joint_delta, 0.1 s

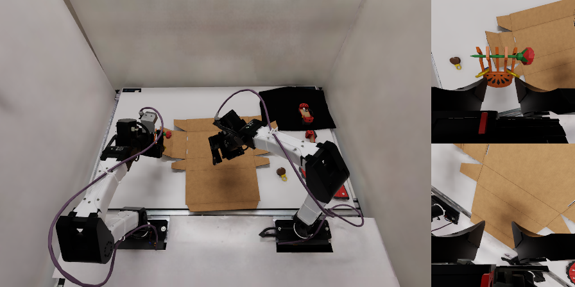R joints 45 96 75 -39 -10 21, 247 -3 132, 23 45 -86, 48 -82 -30, 63. L joints -2 59 44 -28 8 6, 289 271 162, 73 -17 -67, -22 -97 1, 70. Camera -209 2 946, 54 2 -84, 1 -100 -2

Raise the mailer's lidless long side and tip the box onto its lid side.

R530529517469559572501 L577506523413519546459
